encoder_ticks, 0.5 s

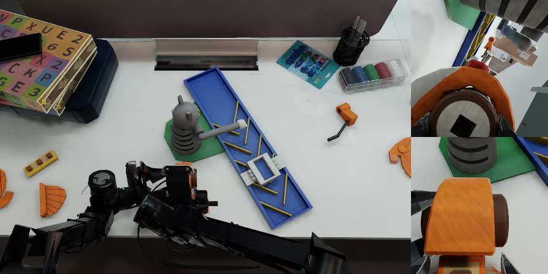R joints 67 116 92 -42 42 56, 290 76 105, 71 2 -71, 1 -100 -1, 54. L joints -10 94 27 45 48 -96, 330 112 82, 47 -84 -27, 50 0 87, 51. Camera 5 1 938, 47 2 -88, 0 -100 -2
2808,3368,3097,1570,2522,2691,54,1932,3123,2355,2555,2599,951,51

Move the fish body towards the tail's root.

2809,3365,3091,1577,2524,2690,0,1932,3123,2355,2555,2598,951,10
